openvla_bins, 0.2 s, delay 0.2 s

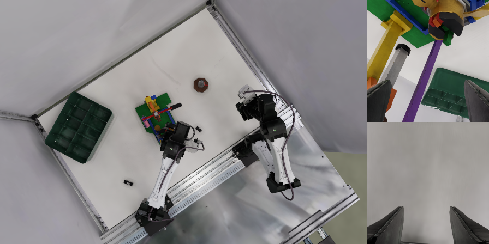R 272 -73 1216, -42 -45 79, 77 -64 5, 49. L -77 53 1219, -9 -18 98, -25 96 15, 73. Camera 1425, 0 -8 -100

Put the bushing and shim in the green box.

128 128 128 128 128 128 147 127 128 134 128 128 128 223
